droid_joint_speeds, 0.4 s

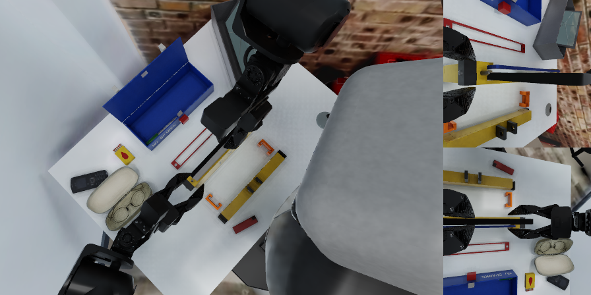R joints 83 -137 -90 -135 -94 63 -2, 272 -2 225, 0 43 -91, 100 1 0, 10. L joints 111 107 62 -111 38 -12 -26, 273 110 77, 0 -83 -56, -100 0 0, 37. Camera 183 100 854, 13 -14 -98, -72 -69 0

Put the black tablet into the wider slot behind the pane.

[0.18, 0.07, 0.12, -0.03, 0.34, -0.12, 0.08, 1.00, 0.00, 0.00, 0.00, 0.00, 0.00, 0.00, 0.00, 0.60]
